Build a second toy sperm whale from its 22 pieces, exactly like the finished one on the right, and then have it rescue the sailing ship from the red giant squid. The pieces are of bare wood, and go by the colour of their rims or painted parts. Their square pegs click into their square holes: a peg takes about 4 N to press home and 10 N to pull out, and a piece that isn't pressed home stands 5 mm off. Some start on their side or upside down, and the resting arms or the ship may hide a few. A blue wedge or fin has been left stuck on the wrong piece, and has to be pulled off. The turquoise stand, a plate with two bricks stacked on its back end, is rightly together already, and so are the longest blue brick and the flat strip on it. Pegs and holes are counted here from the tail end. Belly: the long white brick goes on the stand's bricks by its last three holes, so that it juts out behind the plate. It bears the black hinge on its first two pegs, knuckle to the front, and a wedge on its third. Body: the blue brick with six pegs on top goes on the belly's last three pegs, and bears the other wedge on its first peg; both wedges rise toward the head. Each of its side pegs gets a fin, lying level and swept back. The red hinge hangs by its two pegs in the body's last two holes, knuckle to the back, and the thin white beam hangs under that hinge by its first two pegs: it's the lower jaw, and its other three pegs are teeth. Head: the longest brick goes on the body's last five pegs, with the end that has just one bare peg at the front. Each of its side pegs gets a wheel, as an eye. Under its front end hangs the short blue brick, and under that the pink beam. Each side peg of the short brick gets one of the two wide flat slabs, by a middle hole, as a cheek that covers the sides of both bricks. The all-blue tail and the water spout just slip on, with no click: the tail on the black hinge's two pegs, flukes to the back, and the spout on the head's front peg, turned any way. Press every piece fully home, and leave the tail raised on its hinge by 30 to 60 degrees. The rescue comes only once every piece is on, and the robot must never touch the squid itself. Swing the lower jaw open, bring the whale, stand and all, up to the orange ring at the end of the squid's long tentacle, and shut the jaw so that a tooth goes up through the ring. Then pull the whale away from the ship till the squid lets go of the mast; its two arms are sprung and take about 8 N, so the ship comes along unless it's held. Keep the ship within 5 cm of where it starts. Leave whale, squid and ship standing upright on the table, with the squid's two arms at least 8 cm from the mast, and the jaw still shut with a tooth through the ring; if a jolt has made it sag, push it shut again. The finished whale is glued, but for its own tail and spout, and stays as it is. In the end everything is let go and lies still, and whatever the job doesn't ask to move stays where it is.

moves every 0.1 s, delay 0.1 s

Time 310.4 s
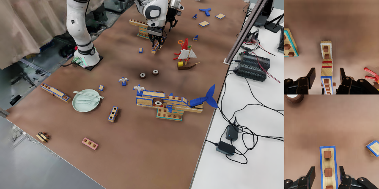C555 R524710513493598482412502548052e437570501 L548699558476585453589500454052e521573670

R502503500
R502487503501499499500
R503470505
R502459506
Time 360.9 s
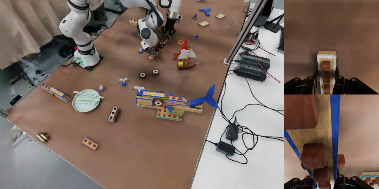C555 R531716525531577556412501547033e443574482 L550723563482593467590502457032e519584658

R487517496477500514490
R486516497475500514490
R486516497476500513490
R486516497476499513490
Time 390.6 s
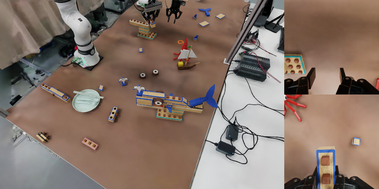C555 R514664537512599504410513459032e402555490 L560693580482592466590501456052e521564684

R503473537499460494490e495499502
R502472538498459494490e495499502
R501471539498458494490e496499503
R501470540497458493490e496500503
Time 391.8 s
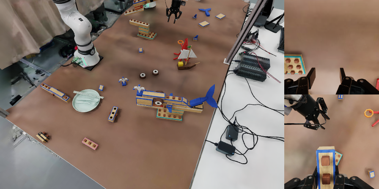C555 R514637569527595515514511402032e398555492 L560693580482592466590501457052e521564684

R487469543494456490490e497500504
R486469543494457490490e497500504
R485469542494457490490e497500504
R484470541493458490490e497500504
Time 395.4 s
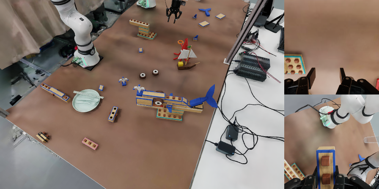C555 R486592616535584542572447544032e391554493 L560693580482592466590501457052e521564684

R501500503
hold
hold
hold
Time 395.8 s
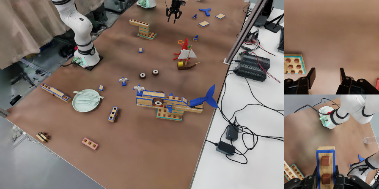C555 R486592617535583542572447544032e392554494 L560693580482592466590501457052e521564684

hold
R503507498498500501490e503500502
R512528494494497501490e508501508
R525560487488493502490e517502515
R537596477481489504490e528504523
R543626466476485507490e538507529
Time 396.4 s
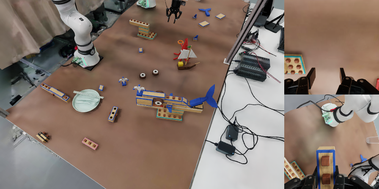C555 R493608613531589534569454556032e397555498 L560693580482592466590501456052e521564684

R532598473482489506490e530506523
R529607466481487507490e534509524
R522613457480483509490e535511524
R516628442478479512490e539514523
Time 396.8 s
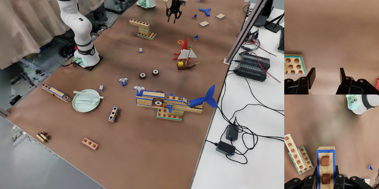C555 R502638605521595521564470571032e406558505 L560693580482592466590501456052e521564684

R510596452484485510490e530511516
R505593451486485511490e531513514
R497583454488485511490e527513512
R491576455489485511490e524512509
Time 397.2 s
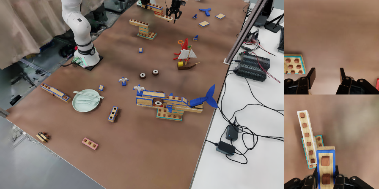C555 R507670589508600506553491584032e416562511 L560693580482592466590501456052e521564684

R489558464492489508490e517509506
R491533478495493505490e509505503
R493512490497496502490
R493499496
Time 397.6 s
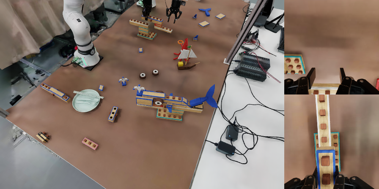C555 R506686581500600500546500589032e422565513 L560693580482592466590501456052e521564684

R493495497
R494495496
R495495496
R495495495
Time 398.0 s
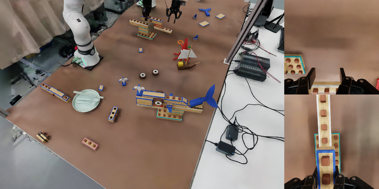C555 R506686581500600500545500589032e422565514 L560693580482592466590501456052e521564684

R495496495
R495496495
R495498495
R496499496
R497501497
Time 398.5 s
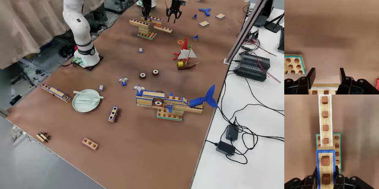C555 R505685580500600499544501590032e421565513 L560693580482592466590501456052e521564684

R499501499
hold
hold
hold
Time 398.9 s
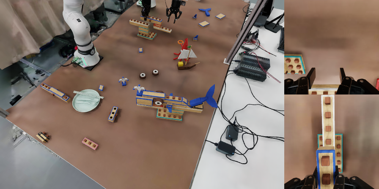C555 R504685580500600499544501590032e421564513 L560693580482592466590501456052e521564684

hold
hold
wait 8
R495503505500500499490
R489504507500500498490
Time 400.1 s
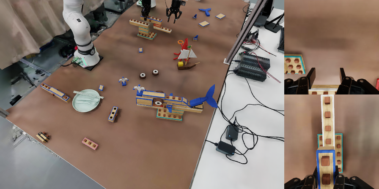C555 R504685580500600499545501590032e421564513 L560693580482592466590501456052e521564684

R485506509500500497490
R483507507
R486508503
R490508499
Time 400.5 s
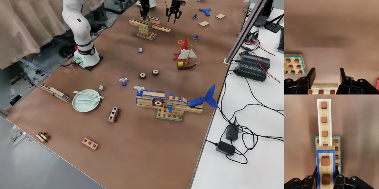C555 R501687583502600498545501590032e420564514 L560693580482592466590501456052e521564684

R494508497
R496509496
R496510496
R497511497
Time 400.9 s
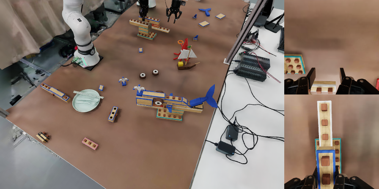C555 R500688583503600498545500590032e420564514 L560693580482592466590501456052e521564684

R498509497
R498508498
R499506498
R499506498
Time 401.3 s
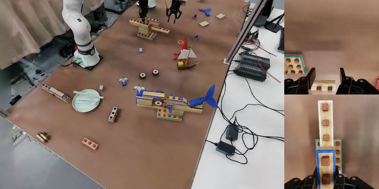C555 R499689583503600499544500590032e420564514 L560693580482592466590501456052e521564684

R499506499
R499506499
R499505499
R500504499
R501502500
R501501500
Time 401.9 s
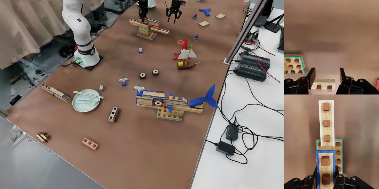C555 R499690582503600499544500590032e420564514 L560693580482592466590501456052e521564684

hold
hold
hold
hold
hold
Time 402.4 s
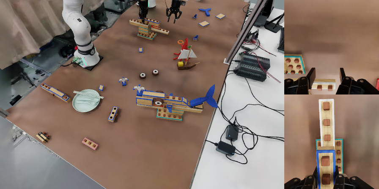C555 R499691582503600499545500589032e420564514 L560693580482592466590501456052e521564684

hold
hold
R502503501
R503506501
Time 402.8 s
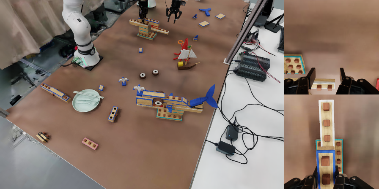C555 R499691582503600499545500590032e420564514 L560693580482592466590501456052e521564684

R504508500499500499490
R503507500
R502504501
R502502501
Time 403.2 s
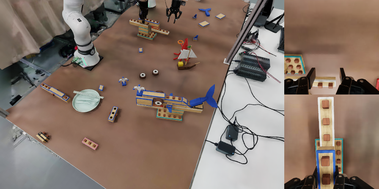C555 R500692582503600498544500590032e421565515 L560693580482592466590501456052e521564684

R502501500
R502501501
R502500501
R502500501
R502499501
R502499501
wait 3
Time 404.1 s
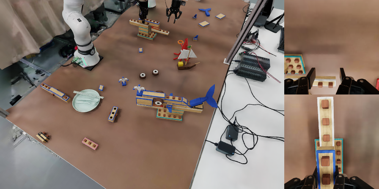C555 R500693583504600498545500590032e421565515 L560693580482592466590501456052e521564684

hold
hold
hold
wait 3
R498503499
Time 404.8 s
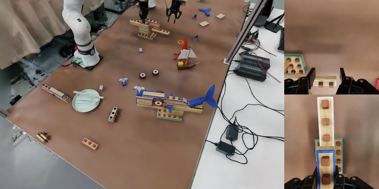C555 R500693583504600498545500590032e422565515 L560693580482592466590501456052e521564684

R498506500
R497509499
R496511498499500501490
R495512497
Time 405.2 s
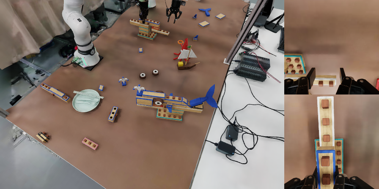C555 R500693583504600498545501590032e422566516 L560693580482592466590501456052e521564684

R493514495499500502490
R492518494
R491521493498500503490
R489523492498500503490
R488526492497500503490
R488526491497500503490
R487529491497500504490
R486531490497500504490
R485532489497500505490
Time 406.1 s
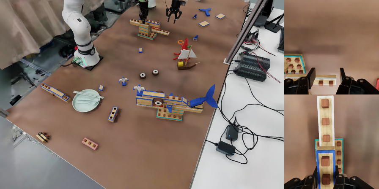C555 R500694583504600497545501590032e422566516 L560693580482592466590501456052e521564684

R485531489497500504490
R485531489497500504490
R485530489497500504490
R485530489497500504490
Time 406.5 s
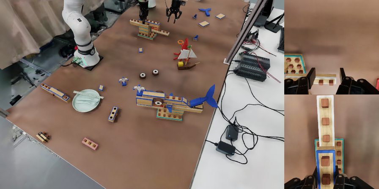C555 R500694583504600497545501590032e422566516 L560693580482592466590501456052e521564684

R485529489497500504490
R486527490498500504490
R486527490498500504490
R486527490498500504490
R493514495499500502490
R500500500500500500490
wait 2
R500500500500500500520
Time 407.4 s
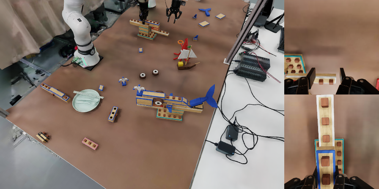C555 R500695582503600497544501590032e422566516 L560693580482592466590501456052e521564684

R500500500500500500520
R500500500500500500520
R500500500500500500514
R498502498
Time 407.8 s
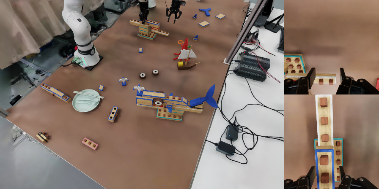C555 R501694583504600497544501590052e422566516 L560693580482592466590501456052e521564684

R497503498
R497503498
R497502498
R498501498
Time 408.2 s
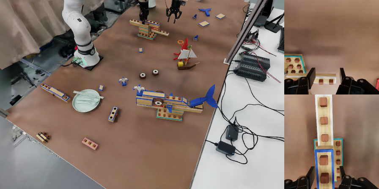C555 R501695583504600497544501590052e422566516 L560693580482592466590501456052e521564684

R498500498
R498500498
R497477499
R496455500
R487437493
R478425487
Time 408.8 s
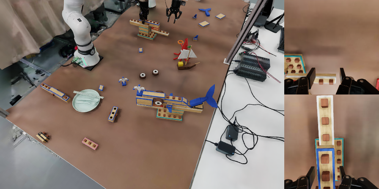C555 R501689582503600496545502589052e419564514 L560693580482592466590501456052e521564684

R464428476
R452436467
R443445461502500501507
R439451458502499501507
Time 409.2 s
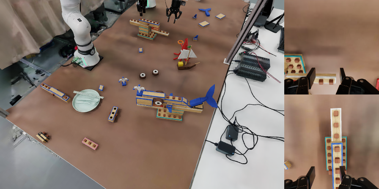C555 R492668573504600494545504589056e406558503 L560693580482592466590501456052e521564684

R451465470503499501507
R465479483504499501500
R478491494504499501500
R486499500503499502500
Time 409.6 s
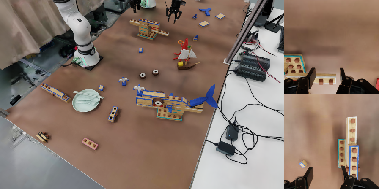C555 R484661566505600494545503589059e396555495 L560693580482592466590501456052e521564684

R490501503503499502500
R491499505503499502500
R494498504503499501500
R496497502
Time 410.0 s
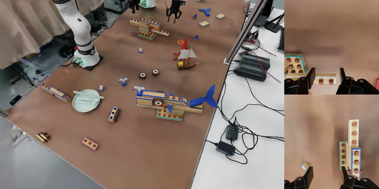C555 R482662567503600496545503589059e395555494 L560693580482592466590501456052e521564684

R498497500
R499497499
R500498498
R501499498
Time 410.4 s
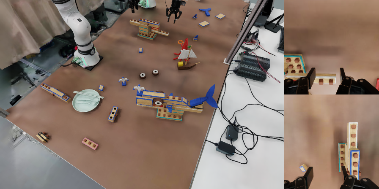C555 R481661568503600497545501589059e394555494 L560693580482592466590501456052e521564684

hold
hold
hold
hold
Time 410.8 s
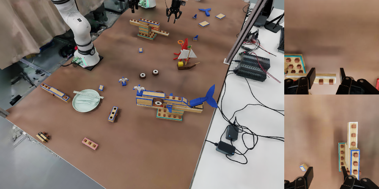C555 R481661567504600497545501589059e394555493 L560693580482592466590501456052e521564684

hold
R503501498e502500501
R509501488500502501500e501500500
R519501472500506501500e501500498
R529501453500510501500e500500496
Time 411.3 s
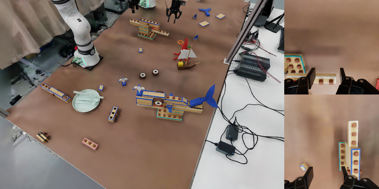C555 R484661563503600497548501588059e394554493 L560693580482592466590501456052e521564684

R536501433500514501500e498500494
R540500414500517501500e496500492
R539500397500521501500e493499491
R534499382501523500500e490499490
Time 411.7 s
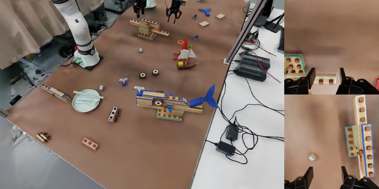C555 R496662542502600496560502580059e394554492 L560693580482592466590501456052e521564684

R525499370501525500500e488499491
R513500361501527500500e485500492
R499500355501529500500e484500494
R494500400501521500500e487500496
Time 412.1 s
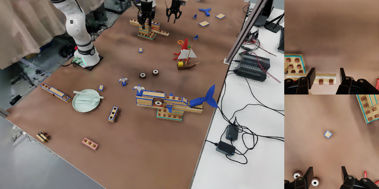C555 R504662499500600496580502560059e392554490 L560693580482592466590501456052e521564684

R483500400501521500500e487500499
R472500396501523500500e487500501
R457501377501527500500e485500503
R464500406501521499500e488500503
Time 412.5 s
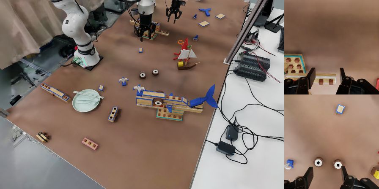C555 R497663460499600497593502537059e388554490 L560693580482592466590501456052e521564684

R453500407502521499500e487501505
R443500412501523499500e488501508
R428500405501526499500e488501510
R415500404501527499500e488501512
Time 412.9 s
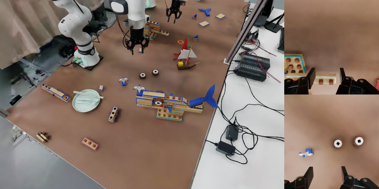C555 R480663430498600498599502513059e386554491 L560693580482592466590501456052e521564684

R411500415501526498500e490501513
R413500431501524498500e491501514
R419500447501522498500e493501514
R428500460500519499500e495501513
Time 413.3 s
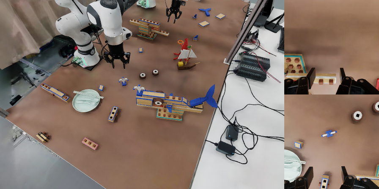C555 R456664408499600500600501490059e384555494 L560693580482592466590501456052e521564684

R440500471500516499500e497501512
R454499480500512499500e497501509
R470499489500508499500e497501507
R486498496500504499500e497501505
